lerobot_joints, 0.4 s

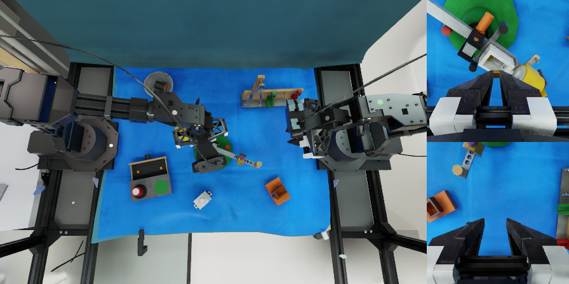R joints 3 -32 39 0 63 0, -13 -211 202, -1 34 -94, 100 5 0, 28. L joints -1 15 0 0 75 74, -7 48 136, 0 -1 -100, -26 96 -1, 7. Camera -167 21 772, 23 -2 -97, 0 -100 2
{"right_j1.pos": 3.0, "right_j2.pos": -32.2, "right_j3.pos": 39.0, "right_j4.pos": -0.2, "right_j5.pos": 62.6, "right_j6.pos": 0.3, "right_grip.pos": 44, "left_j1.pos": -1.1, "left_j2.pos": 15.0, "left_j3.pos": -0.2, "left_j4.pos": -0.4, "left_j5.pos": 75.4, "left_j6.pos": 73.9, "left_grip.pos": 12}

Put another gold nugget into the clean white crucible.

{"right_j1.pos": 3.0, "right_j2.pos": -32.2, "right_j3.pos": 39.0, "right_j4.pos": -0.2, "right_j5.pos": 62.6, "right_j6.pos": 0.3, "right_grip.pos": 44, "left_j1.pos": -1.1, "left_j2.pos": 15.4, "left_j3.pos": 0.9, "left_j4.pos": -0.4, "left_j5.pos": 74.6, "left_j6.pos": 73.9, "left_grip.pos": 31}
